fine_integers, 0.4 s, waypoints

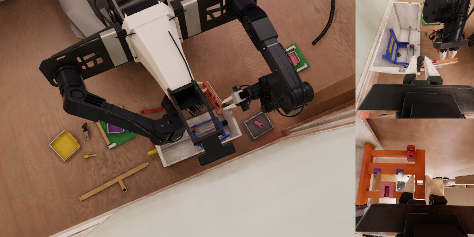R 59 138 113, -12 70 -70, -99 -16 0, 24. L 188 171 210, -5 -86 -51, -100 5 1, 16. Camera 328 -115 1494, -13 6 -99, 42 91 0
5913,13783,11349,-19168,16316,8015,2396,18789,17113,20993,15491,-16176,8639,1567

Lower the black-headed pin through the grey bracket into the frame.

5911,13776,11341,-19160,16324,8022,3784,18790,17113,20993,15490,-16176,8640,2649
